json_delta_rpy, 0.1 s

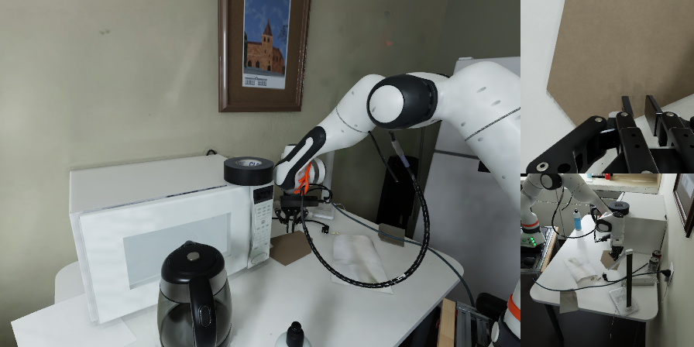R 633 -252 41, 0 0 -100, 76 64 0, 20. Camera 191 545 551, 58 -76 -30, -79 -61 4

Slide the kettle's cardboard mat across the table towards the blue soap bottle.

{"arm": {"position": {"x": 0.0, "y": -0.1, "z": -0.5}}}
